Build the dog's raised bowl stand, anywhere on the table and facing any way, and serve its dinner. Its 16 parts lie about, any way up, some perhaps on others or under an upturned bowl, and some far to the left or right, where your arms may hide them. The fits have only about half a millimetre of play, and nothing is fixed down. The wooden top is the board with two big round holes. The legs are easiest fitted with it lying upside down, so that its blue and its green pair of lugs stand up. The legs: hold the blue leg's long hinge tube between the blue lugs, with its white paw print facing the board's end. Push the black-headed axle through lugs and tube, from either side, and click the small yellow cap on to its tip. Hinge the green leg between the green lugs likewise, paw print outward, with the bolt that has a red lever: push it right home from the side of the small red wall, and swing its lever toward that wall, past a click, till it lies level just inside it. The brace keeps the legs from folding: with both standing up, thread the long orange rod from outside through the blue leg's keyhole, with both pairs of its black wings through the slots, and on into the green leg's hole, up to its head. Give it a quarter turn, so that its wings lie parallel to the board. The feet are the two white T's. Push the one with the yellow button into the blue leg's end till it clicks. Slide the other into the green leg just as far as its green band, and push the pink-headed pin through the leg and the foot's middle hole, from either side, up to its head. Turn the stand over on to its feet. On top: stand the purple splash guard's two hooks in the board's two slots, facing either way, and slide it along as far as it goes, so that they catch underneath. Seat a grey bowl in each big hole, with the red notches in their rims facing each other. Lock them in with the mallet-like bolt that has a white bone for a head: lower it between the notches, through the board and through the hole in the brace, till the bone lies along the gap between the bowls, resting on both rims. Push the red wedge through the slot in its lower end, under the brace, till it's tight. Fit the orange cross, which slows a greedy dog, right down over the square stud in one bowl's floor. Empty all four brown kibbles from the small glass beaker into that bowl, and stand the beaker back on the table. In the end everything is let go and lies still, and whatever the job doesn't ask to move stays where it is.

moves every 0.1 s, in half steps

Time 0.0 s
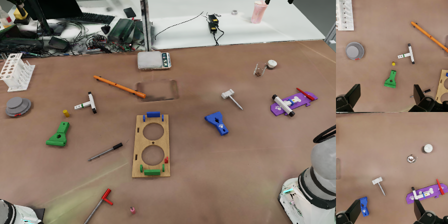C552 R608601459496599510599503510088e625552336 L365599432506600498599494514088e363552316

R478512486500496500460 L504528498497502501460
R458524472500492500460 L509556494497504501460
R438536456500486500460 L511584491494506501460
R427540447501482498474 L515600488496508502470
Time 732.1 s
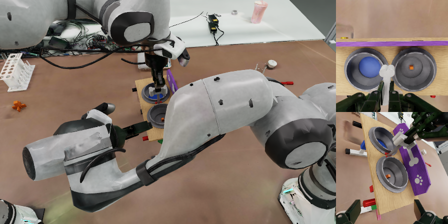C552 R480652352552558562577437494088e557590316 L492644390498600500524500403012e393560322

L507508504
L507506504
L508502503
L506498502
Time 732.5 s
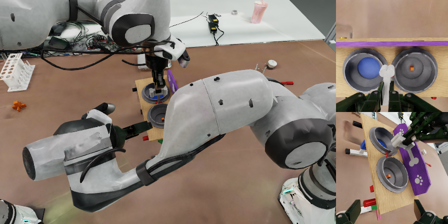C552 R480652352552558562577437494088e557590316 L492646390499600499524499403012e393560323

L506494502
L503494502
L503494502
L503494502
L503496499
L503496499
L503496499
L503496499
L503496499
hold
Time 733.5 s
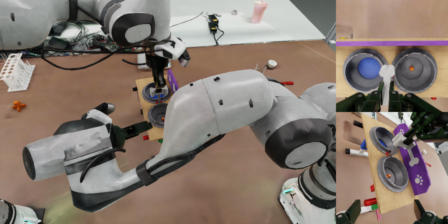C552 R480652352552558562577437494088e557590316 L492645391499600499524499403012e393560323

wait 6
L500506500
L501510498502500501490
L501514498
L501516498
L500520500
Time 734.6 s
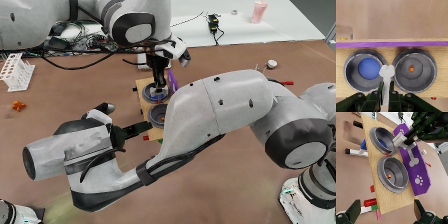C552 R480652352552558562577437494088e557590316 L493645390499600499523500403012e394560323

L500522500
L500524500
L499524502
L499524502
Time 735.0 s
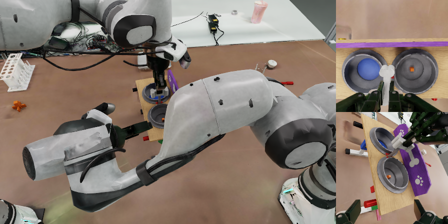C552 R480652352552558562577437494088e557590316 L493647390498600499523499403012e394561324

L499524502
L499522502
L499518502
L499516502
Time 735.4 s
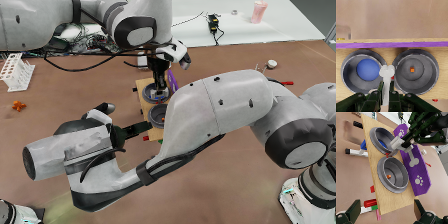C552 R480652352552558562577437494088e557590316 L493648390498600498523499403012e394561324

L497514501
L497514501
L497514501
L497512501
L498510499
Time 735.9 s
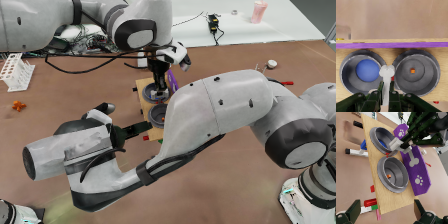C552 R480652352552558562577437494088e557590316 L493649390498600499523500403012e394561324

L497504501
L496498499
L496494499
L494494501
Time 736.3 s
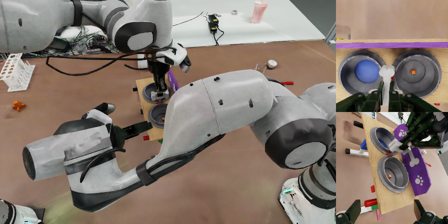C552 R480652352552558562577437494088e557590316 L493650390499600500524500403012e394561324

L494494501
L494494501
L496494499
L497494501
L497496501
hold
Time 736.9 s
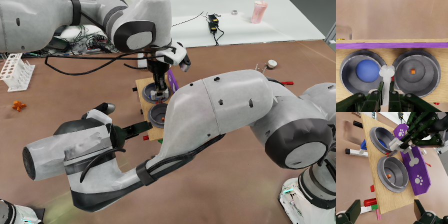C552 R480652352552558562577437494088e557590316 L493649391499600500524501403012e394561324

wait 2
L498504499
L498502499
L498502499
L498502499
hold
L498510499
L499518497
L499524497500500500490
L501528498499500497490
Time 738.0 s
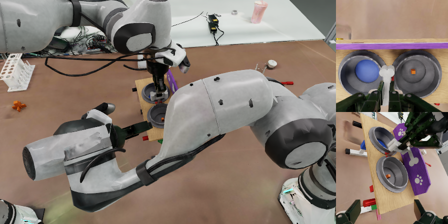C552 R480652352552558562577437494088e557590316 L493651390499600500524501403012e394561324

L502530501
L502530501
L500532500499498497490
L501538498
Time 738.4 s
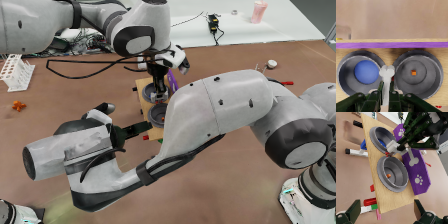C552 R480652352552558562577437494088e557590316 L493652391500600501524501403012e394560324

L501538498
L499544497
L501550496498500499490
L501552496
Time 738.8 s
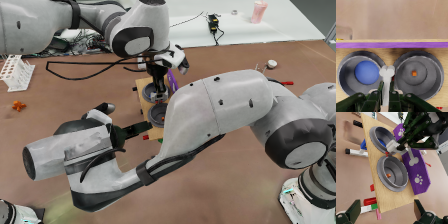C552 R480652352552558562577437494088e557590316 L493652391501600502524502403012e393560323

L501556496
L499558494
L500558493
L500558493
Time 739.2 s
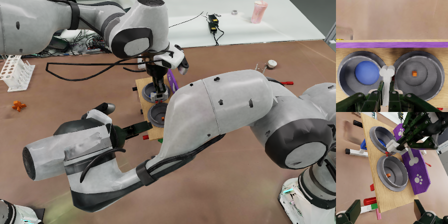C552 R480652352552558562577437494088e557590316 L493653391502600503524502403012e393560323

L500556493
L500556493
L500552493
L502540497
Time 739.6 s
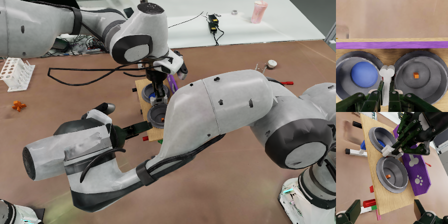C552 R480652352552558562577437494088e557590316 L492658390501600501524501403012e393560324

L504518501
L503504502
L503504502
L503504502
L503504502
L503504502
L502502501
L500498500
L500498500500500500518
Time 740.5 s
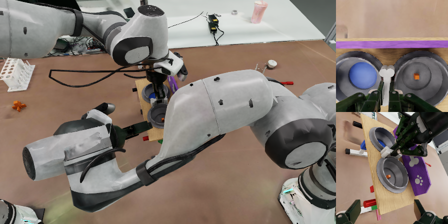C552 R480652352552558562577437494088e557590316 L492659390501600501524501403012e393561324

L500498500500500500518
L500498500500500500518
L502496501500500500509
L505492503
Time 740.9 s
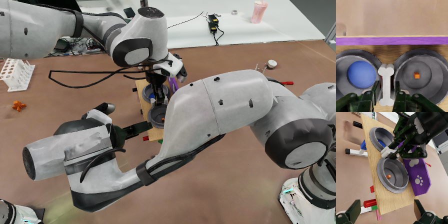C552 R480652352552558562577437494088e557590316 L491660390501600500524500403030e393561324

L507488504
L505488503
L505490503
L506490502
L504492501
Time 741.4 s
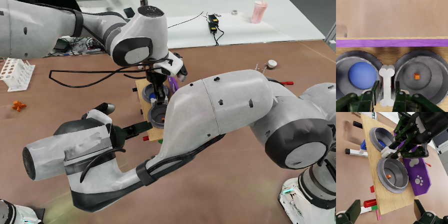C552 R480652352552558562577437494088e557590316 L492660390501600501524500403030e393561324

L502494501
hold
hold
R521488512497496501460 L496474499
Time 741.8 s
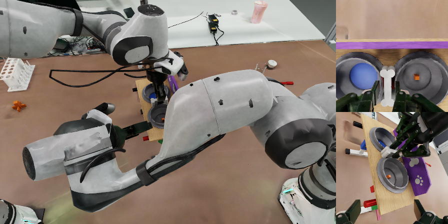C552 R480652352552558562577437494088e557589316 L493659390502600501524501403030e393561324

R544476524496494502460 L495448497
R569466536496490502460 L485426497
R593456547496488502467 L472414496
R607452549496486502482 L460412495
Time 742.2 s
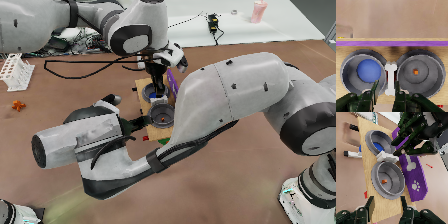C552 R485648357549560563579439497043e564580319 L491650392501600502525502403030e392559323

R594462536497488501491 L463432490
R597470531497486501500 L447452486
R599480532497484501500 L433468485494504498500
R603486537496480499500 L415478484494504498500
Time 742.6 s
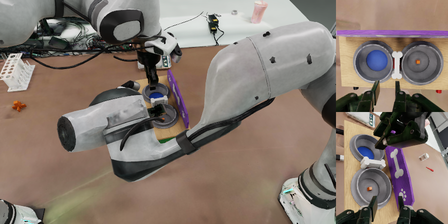C552 R496643362545562564581441501038e577567321 L485641393500600503526503404030e388556318

R587488531496482499500 L423486483494504498500
R592488535496482499500 L413490479496506499500
R595488534496480499500 L410492476497506498500
R600488537494478501500 L400494477497506498500
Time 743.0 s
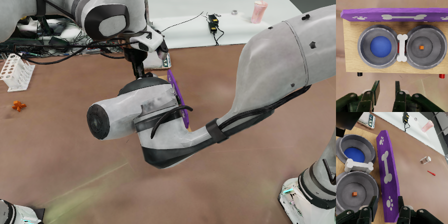C552 R506642368540564565582443507038e590558320 L474639393499600501526501403030e384553313

R587490529496482499500 L417496481
R590488531497482501500 L413498483
R592488532497480501500 L412500485
R597492538494478501500 L406502486
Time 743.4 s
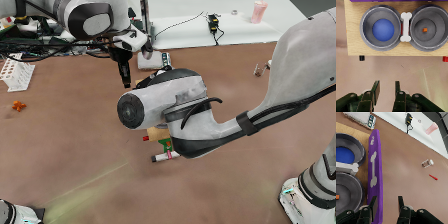C552 R517641374534566566582445513038e603552317 L462639393498600500525501403030e380550306

R584492532496482499500 L422500487
R591490534494480501500 L420500488
R591490534496478502500 L417500488501502496500
R597492538496476502500 L410500488501502496500
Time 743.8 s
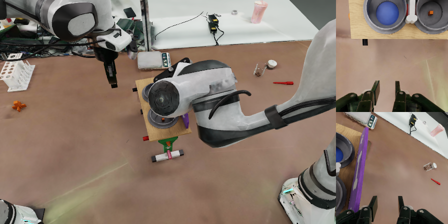C552 R527640379528569567583448520038e617549312 L450639393497600500525501403030e377548300

R586492530497480501500 L426500489500504493500
R587490531497480501500 L424500488500504493500
R588490534497478501500 L420500488501504491500
R593490540497476501500 L411500489501504491500
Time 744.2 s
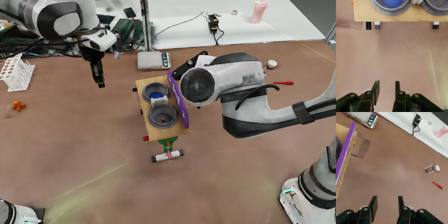C552 R537640384523571566583450525038e628549307 L441639393496600500525501403030e375548295

R579490533500478500500 L427500488501504491500
R583488534500478500500 L437500487501504491500
R584488536502476501500 L447500486501504491500
R591488543502472501500 L448500487501504491500
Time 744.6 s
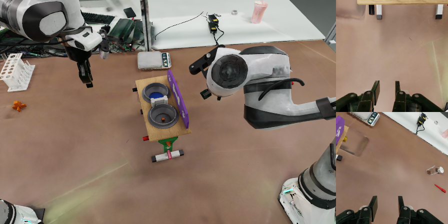C552 R549640390515576564583455534038e641550302 L429639393496600499525500403030e372547290

R578488537504476501500 L459500490501504491500
R583486541506476499500 L473500490501502491500
R584486539506474499500 L489500488501504491500
R592486546506472499500 L497500486502504489500
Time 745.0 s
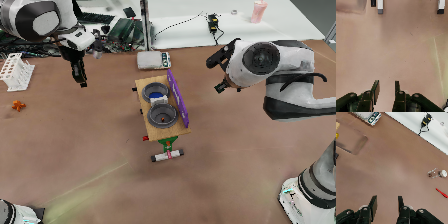C552 R559640396507578563581459542038e652554297 L425639394495600499526500403029e372547288

R578486537506476499500 L501500488502504489500
R581486537507476500500 L501500488502504489500
R582486535507474500500 L497500491502504494500
R589488542506472499500 L496498492
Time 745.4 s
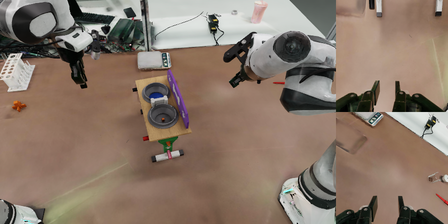C552 R570640402499579561579463549038e662559293 L424639393499600500524500403029e371547286

R576490534507476497500 L499498494
R579490533506476499500 L504500498
R581490534507476500500e566556465 L506502499
R589490540506474499500e568560466 L506502502
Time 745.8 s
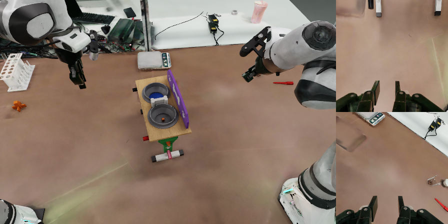C552 R580640408491580559576467556038e670564289 L424639392499600500524501403029e371547285

R574490530507478497500 L505502503
R574490530506476499500 L503502502
R576488531508476498500 L502502504
R587490539507474500500 L502502504
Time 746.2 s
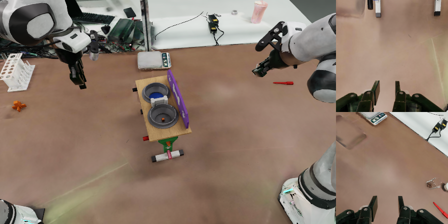C552 R591640413483582556572472563038e677570288 L424639392499600500523501403029e371547285

R574490530508478498500 L502502504
R574488532508478498500 L502502504
R577486536507478497500 L502502504
R587486543507476497500 L502502504
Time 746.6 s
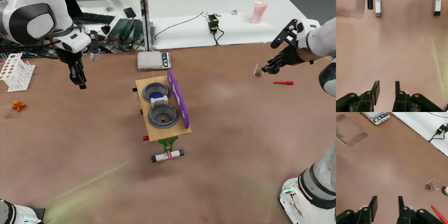C552 R601641418476581553567475570038e683576286 L424639392499600500523500403029e371547285

R573484539507480497500 L502502504
R573484539504480498500 L502500504
R571484537504478498500 L502498504
R579488540501474498500e552558515 L502496504
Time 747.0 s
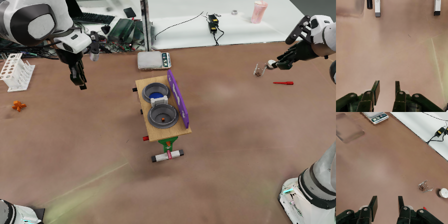C552 R613641425470581551563476574038e687581287 L424639392499600500523500403029e371547285

R561488531500478500500e547554516 L502496504
R561488531499476502500 L501496503
R563488532499476502500
R574488537497474501500
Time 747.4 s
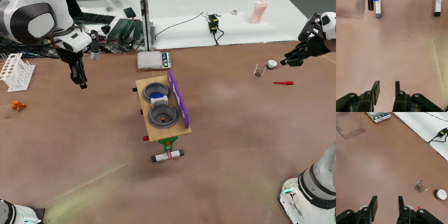C552 R622643429465581548558479578038e692586289 L425639392500600500523500403029e371547285

R559486530499478502500
R563488532499476502500
R564490533498476503500
R574492540498474503500
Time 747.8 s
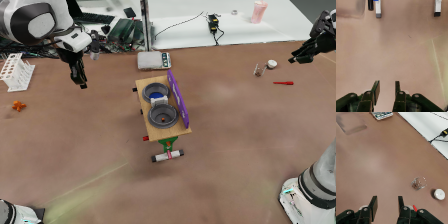C552 R634644435459581542552483584038e697591294 L425639392500600500523500403029e371547286

R560488533501478503500
R562488536501478503500
R563492535499476504500
R574494540499474504500
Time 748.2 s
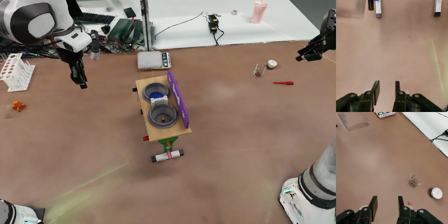C552 R644646440454581537546486588038e700595299 L425639392500600500524500403029e371547286

R562490534499478504500e521532540
R562492536501478506500e521532545
R567496537499478504500
R576500541499476504500
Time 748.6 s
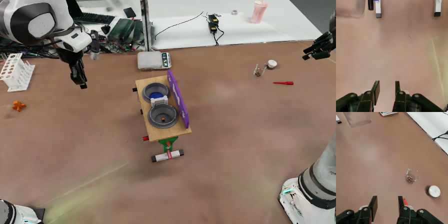C552 R654649446450581531539490591038e702598305 L425639392500600500524500403029e371547286

R562494534502478504500
R561498538501478506500
R563504539501478506500
R573510541500478507500
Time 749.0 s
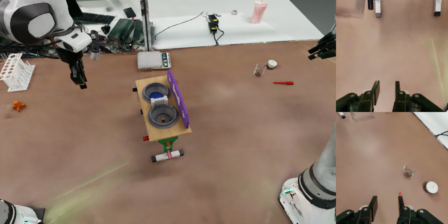C552 R663653451446581525533493594038e704601313 L425639392499600500524500403029e371547286

R561504535503480507500
R558510536502480508500
R558518536502480508500
R564526537502480508500
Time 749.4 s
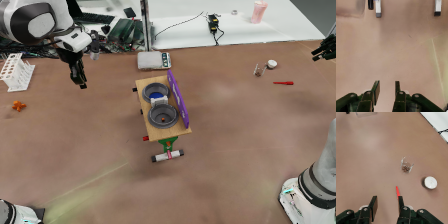C552 R672659455443580519526496596038e705605321 L425639392499600500524500403029e371547286

R553516533504482508500
R547524531504482508500
R544532527503482509500
R547546526502482508500
